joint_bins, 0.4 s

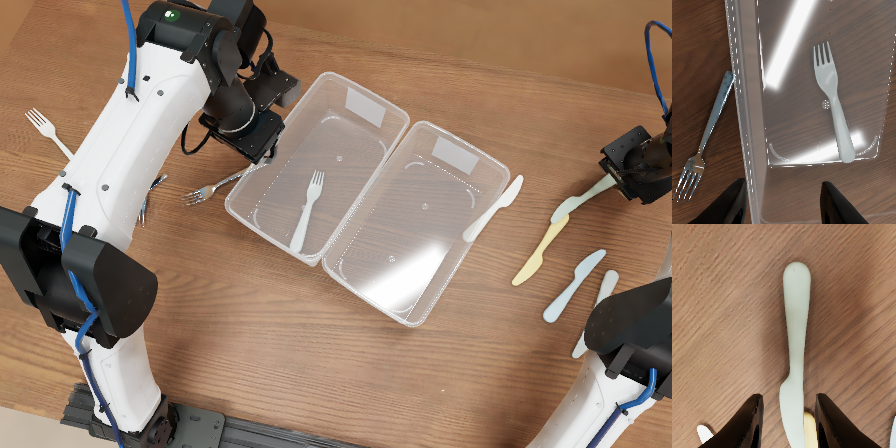R joints -13 144 142 -75 2 32, 522 -390 92, 20 -9 -98, -71 -70 -8, 27. L joints -7 121 120 -83 8 16, 421 175 160, 4 -15 -99, -40 -91 12, 38. Camera 148 2 748, 29 6 -95, 20 -98 0

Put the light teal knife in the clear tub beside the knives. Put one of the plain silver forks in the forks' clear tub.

128 129 125 130 128 126 77 155 114 103 142 141 174 110
